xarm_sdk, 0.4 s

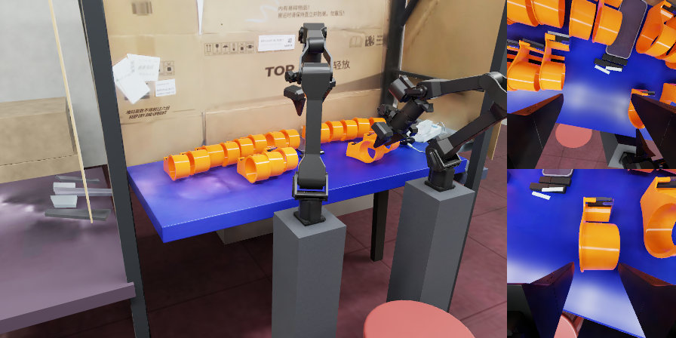R 208 -172 73, 48 23 -85, 23 -96 -13, 55. L 320 49 193, 11 -6 -99, 29 -95 9, 86. Camera -813 751 573, 83 -37 -41, -41 -91 -1
right.set_servo_cartesian([207.7, -172.1, 72.7, -171.0, -31.1, 8.9])
right.set_gripper_position(547)
left.set_servo_cartesian([320.5, 48.9, 193.3, 175.0, -5.0, 17.5])
left.set_gripper_position(850)

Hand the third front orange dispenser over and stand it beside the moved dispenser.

right.set_servo_cartesian([202.3, -128.6, 132.9, -174.0, -31.7, 11.9])
right.set_gripper_position(811)
left.set_servo_cartesian([320.5, 49.0, 193.3, 175.0, -4.9, 17.4])
left.set_gripper_position(849)
